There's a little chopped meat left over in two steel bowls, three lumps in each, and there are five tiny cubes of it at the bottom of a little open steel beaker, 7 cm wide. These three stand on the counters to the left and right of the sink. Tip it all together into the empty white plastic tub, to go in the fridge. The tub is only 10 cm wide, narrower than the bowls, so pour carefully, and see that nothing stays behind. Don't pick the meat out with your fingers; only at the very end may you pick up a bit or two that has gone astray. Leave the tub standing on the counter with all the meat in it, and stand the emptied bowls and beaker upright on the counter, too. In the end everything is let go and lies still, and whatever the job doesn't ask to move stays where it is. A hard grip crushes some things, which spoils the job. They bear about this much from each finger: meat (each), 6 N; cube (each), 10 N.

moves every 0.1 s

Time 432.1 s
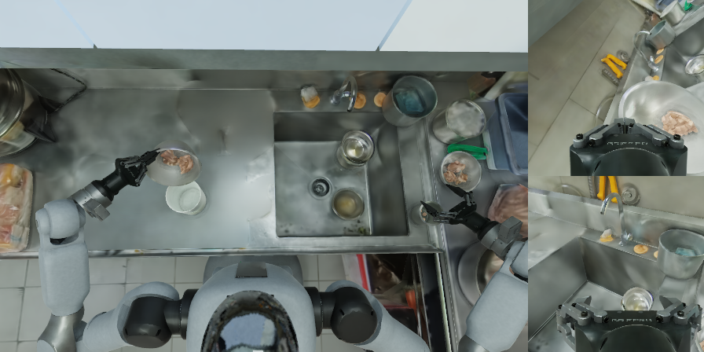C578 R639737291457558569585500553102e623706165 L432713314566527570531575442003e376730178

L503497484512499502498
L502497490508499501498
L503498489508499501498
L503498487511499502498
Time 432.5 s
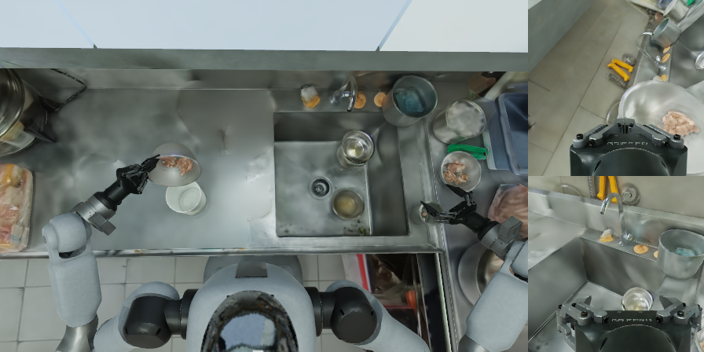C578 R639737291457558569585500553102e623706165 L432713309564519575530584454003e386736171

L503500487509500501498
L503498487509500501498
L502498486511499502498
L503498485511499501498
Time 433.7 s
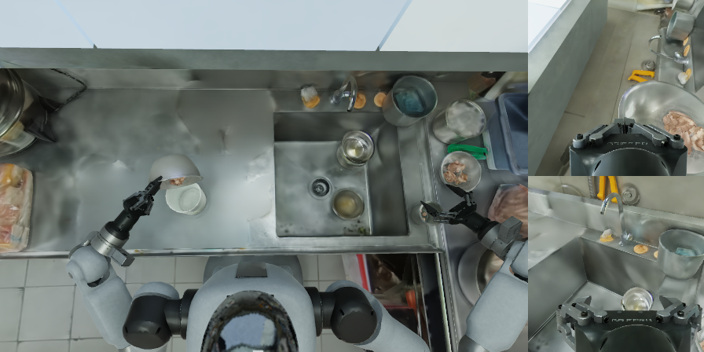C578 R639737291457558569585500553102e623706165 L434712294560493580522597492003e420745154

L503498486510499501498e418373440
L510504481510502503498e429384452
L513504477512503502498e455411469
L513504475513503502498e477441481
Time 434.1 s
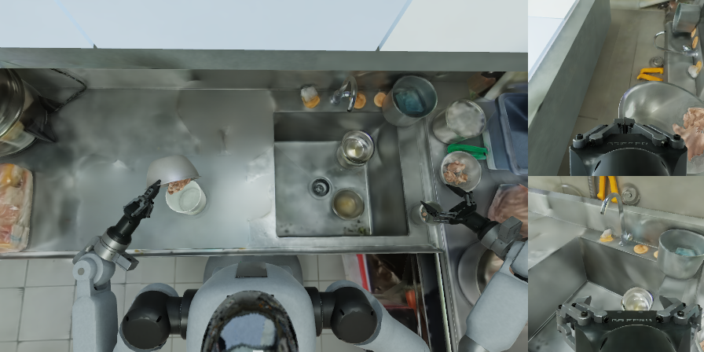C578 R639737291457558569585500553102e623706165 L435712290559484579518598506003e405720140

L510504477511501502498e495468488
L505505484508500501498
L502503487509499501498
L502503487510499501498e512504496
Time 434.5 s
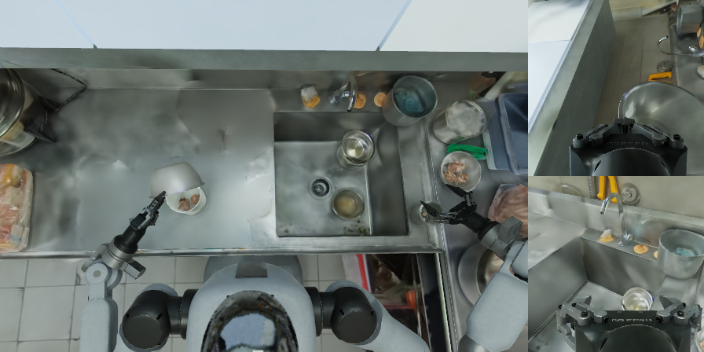C578 R639737291457558569585500553102e623706165 L438713283561475576514597520003e407715137

L503504487510498501498e509502496
L501503492506499501498
L500502495503499500498
L501501494504499501498e489487500
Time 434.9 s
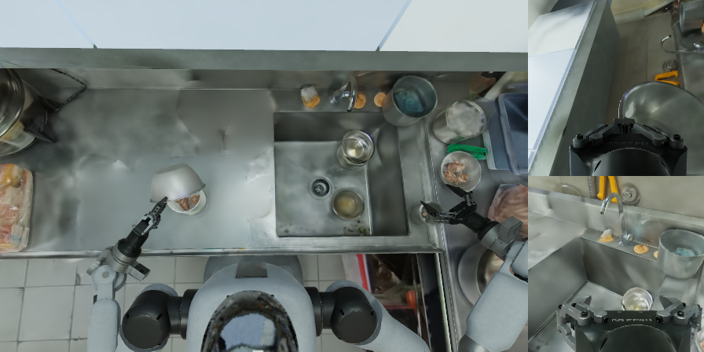C578 R639737291457558569585500553102e623706165 L439714280560470574512595529003e408714136

L499496500500500499498e476473502
L499493505494501498498
L497479514488501497498
L497470520484502496498e458438513
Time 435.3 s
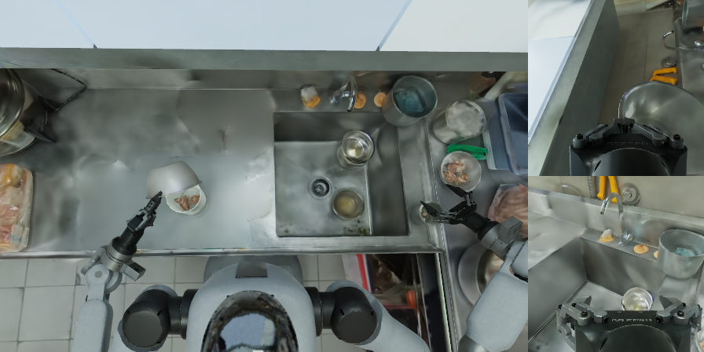C578 R639737291457558569585500553102e623706165 L436709284558476578517597518003e398702138

L501465521483504497498e456431518
L502469522482504497498
L503480511490503499498
L506495501497502501498e498495502
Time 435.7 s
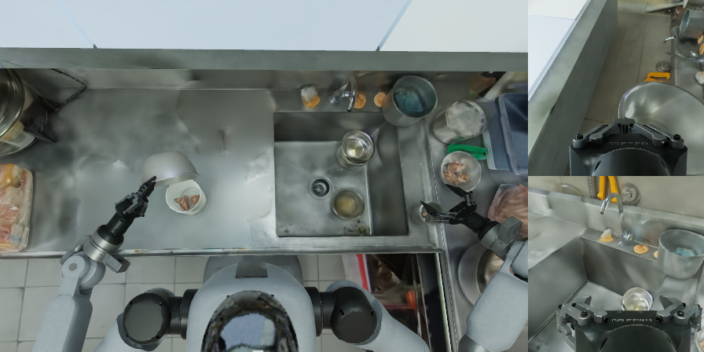C578 R639737291457558569585500553102e623706165 L435699291560488579521598499003e386683143

L502501499e502505498
L501498499
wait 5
L496501502500499500498e499502501
L484503509499496499498e498504502
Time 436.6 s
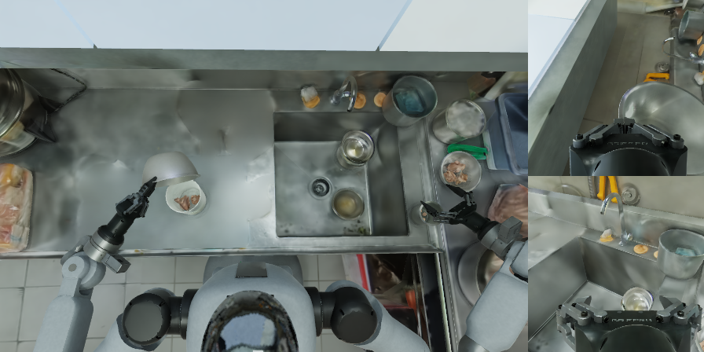C578 R639737291457558569585500553102e623706165 L435699291559488580521598498003e387684143

L466507519497491498498e496506503
L448512527495486497498e495507505
L432517532493482495498e494509506
L418522533492478493498e493511507
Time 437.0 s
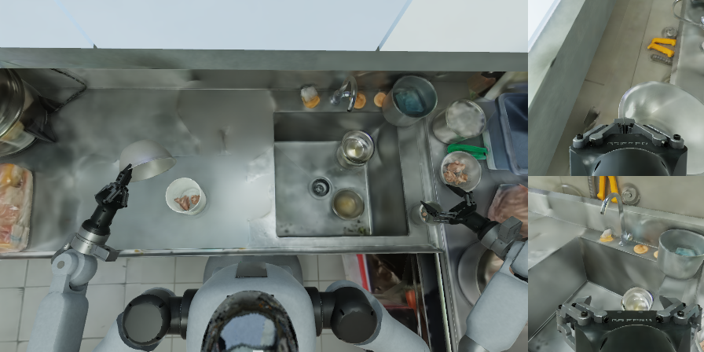C578 R639737291457558569585500553102e623706165 L412704302540492591529596496003e385687145

L406528531490476492498e492512508
L397534526487475489498e491513510
L391540520486474487498e490514511
L390546512485474484498e490514512
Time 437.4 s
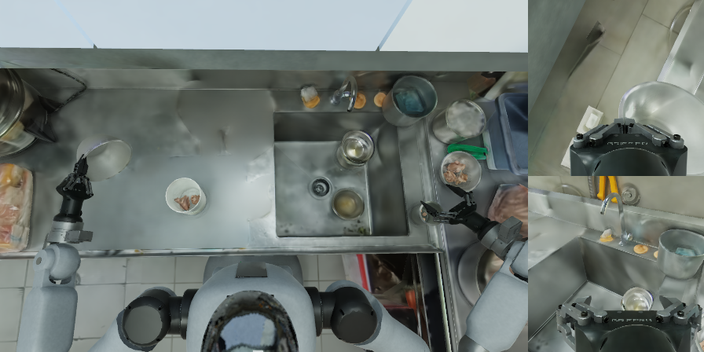C578 R639737291457558569585500553102e623706165 L371718312505506600548587492003e382692148

L393552502484474480498e490514513
L401556493483475478498e490514514
L414558487484477475498e490513514
L429556483486480473498e490513515
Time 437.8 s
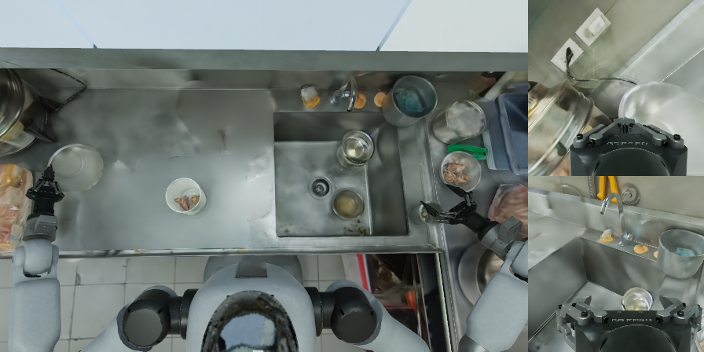C578 R639737291457558569585500553102e623706165 L334741308479532592578563496003e378698154

L444554480487482471498e490512515
L458548481489484470498e491511515
L473540484491487469498e491510515
L485532487493489470498e492508514
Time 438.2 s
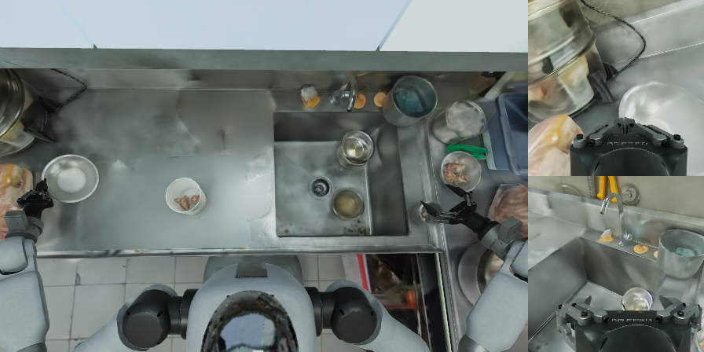C578 R639737291457558569585500553102e623706165 L320760301481555581597522508003e374702159

L493523490495491472498e493507513
L499515494497493475498e494506511
L502508497499494478498e495505510
L504503499500496482498e496504508
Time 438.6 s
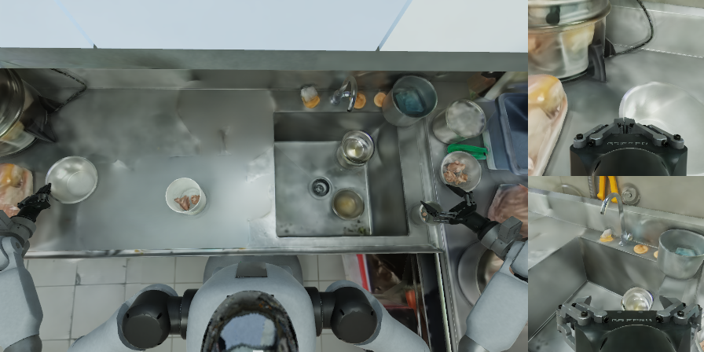C578 R639737291457558569585500553102e623706165 L321766299494563578598488517003e372704163

L503500500500497487498e497503506
L501499501500498492498e498501504
L501499502e498500503
hold
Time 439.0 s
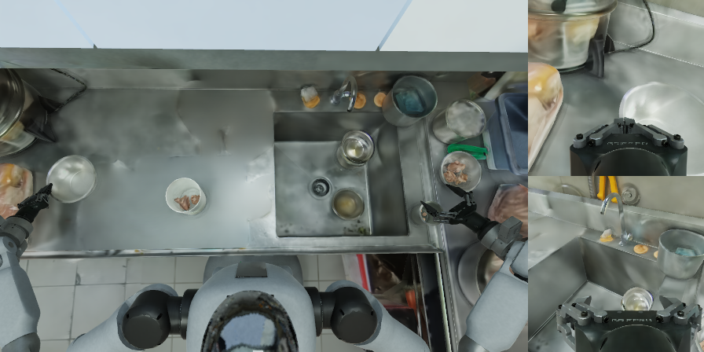C578 R639737291457558569585500553102e623706165 L321766299498563578596478520003e371704164

hold
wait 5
L500506500
L500512500
L500511500e495486502
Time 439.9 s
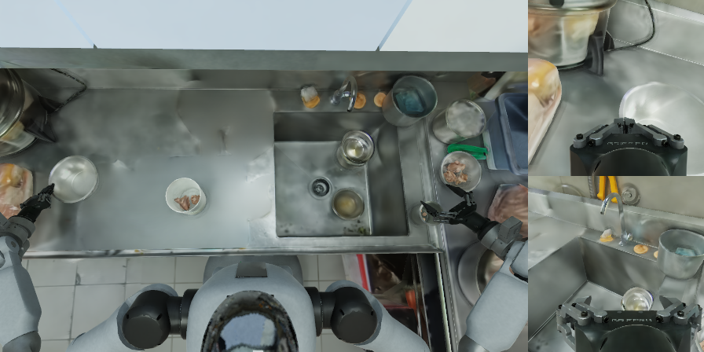C578 R639737291457558569585500553102e623706165 L322768299499563578595477519003e371704165

L499510500e494482503
L498514498
L498514497
L498510499
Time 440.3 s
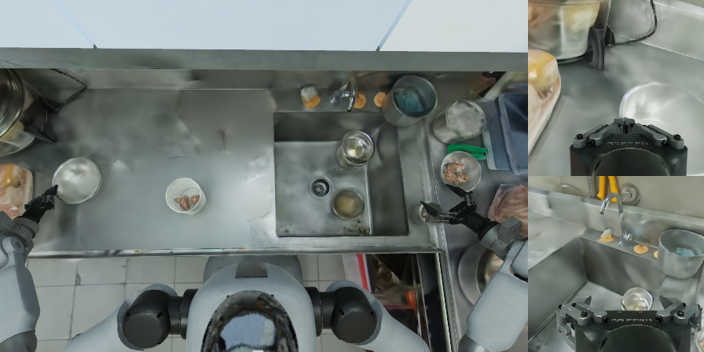C578 R639737291457558569585500553102e623706165 L322773299499563578596478519003e369700166

L499506501e496490504
L499504500500500501532e496489503
L498503498499500501532
L498502498500500501525
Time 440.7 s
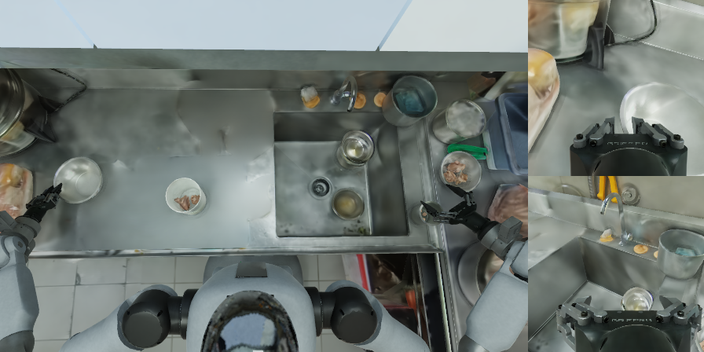C578 R639737291457558569585500553102e623706165 L322774299499562578596478519029e368698167

L498501499500500501508
L499502498
L499502498
L499502498
hold
L499492493
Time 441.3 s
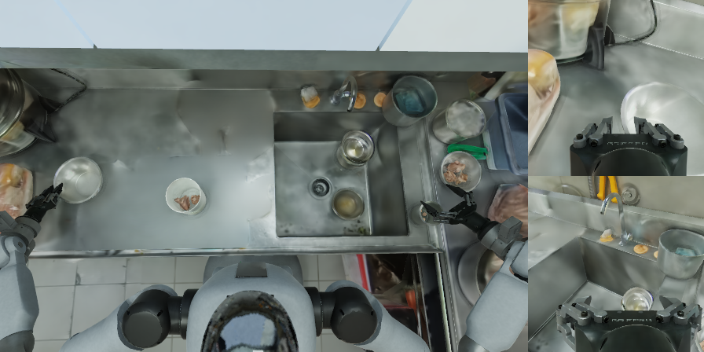C578 R639737291457558569585500553102e623706165 L321774299499563578596478519033e369698166

L499484488
L501474483
L503469481e509480481
L502460476501500500540e511474478
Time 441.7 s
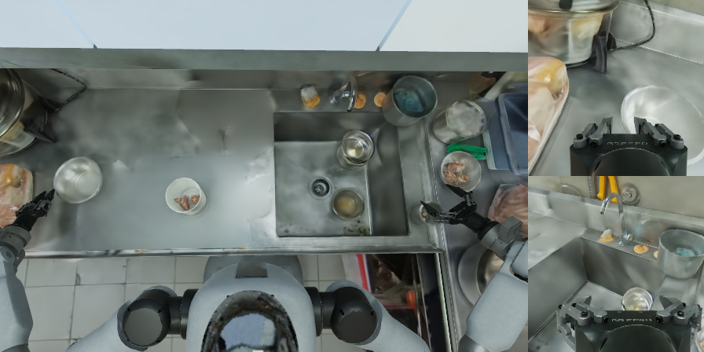C578 R639737291457558569585500553102e623706165 L321763291498563578596479519038e372693160

L503456473500501500540
L502462475500501500540
L502469481500500500539
L502484490500500500527
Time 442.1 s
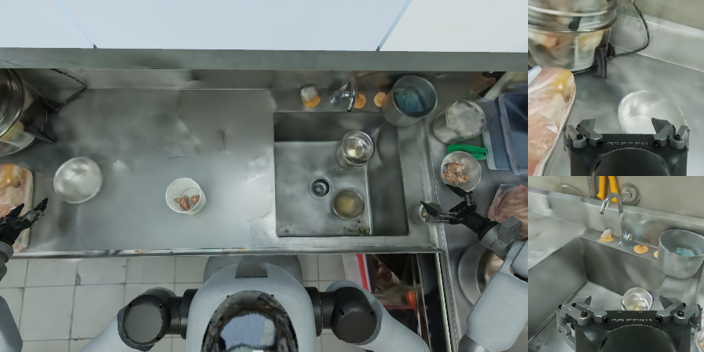C578 R639737291457558569585500553102e623706165 L321750282498563578596479520092e377687152

L502493498501501500515
L503499501
hold
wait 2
R505505496501502500500e496503496
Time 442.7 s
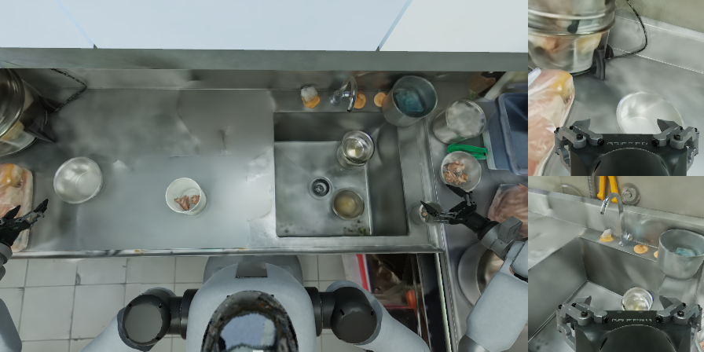C578 R639737290457558569585500552102e622707164 L322749282499562578596478519101e378687152

R518517486505507501500e485511485
R532534472510513503500e470521472
R541551457514519505500e456530465
R540561447515523506500e445534464
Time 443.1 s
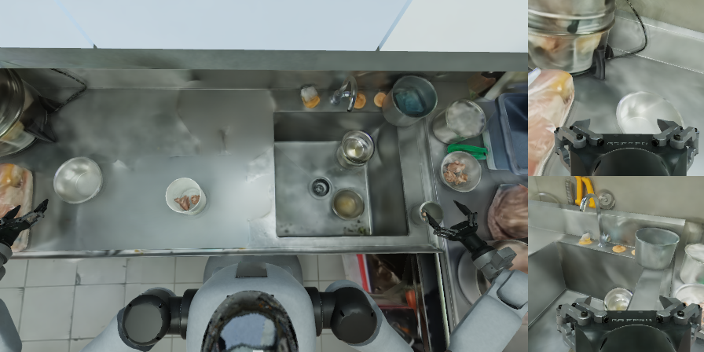C578 R652751279471544585594495535102e610715154 L322749282499562578596478518101e378687152

R531565443515525506500e440534468
R519562447514524505500e441531475
R508552455511520505500e450525484
R502533472507512504500e469515492
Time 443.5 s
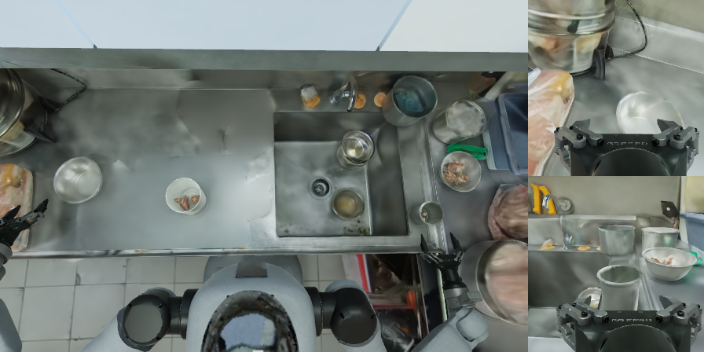C578 R660773260496527596600498505102e590725145 L322749282499562578596478518101e378687152

R500514489503505502500e488506498
R500503499
hold
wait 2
R498501506
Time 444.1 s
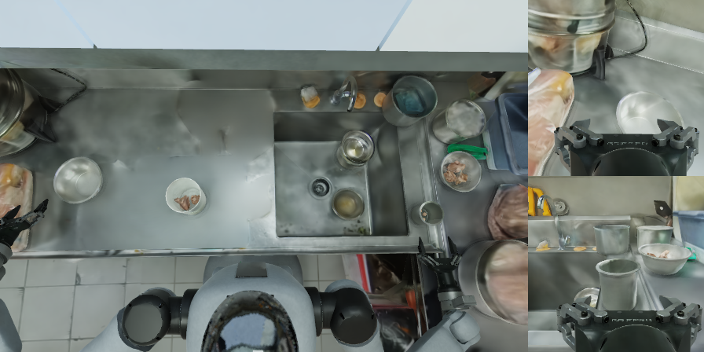C578 R660775258498525597600499502102e587727144 L322749282499562578596478518101e378687152

R496503511
R494505518
R494506522
R494506525
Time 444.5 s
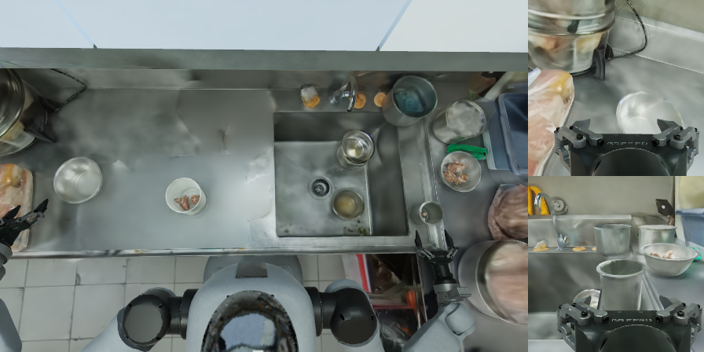C578 R658777265499525597600499502102e588729146 L322749282499562578596478518101e378687152

R495507525
R497506525
R498506525
R499506523
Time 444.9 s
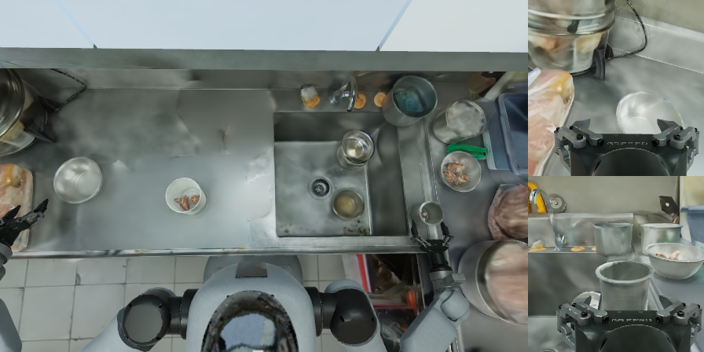C578 R657779275498525597600499502102e591732150 L322749282499562578596478518101e378687152

R499506521
R500505515
R500504510
R501503504499500500460
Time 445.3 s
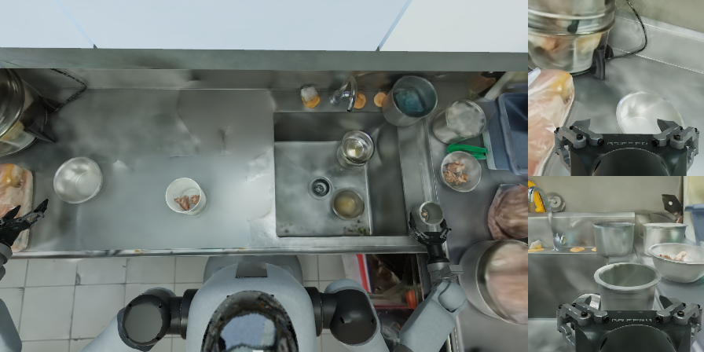C578 R657781281498525597600499502098e593734153 L322749282499562578596478518101e378687152

R501502501499500500460
R501501500500500500460
R501501499500500500460
R500501499499500500460
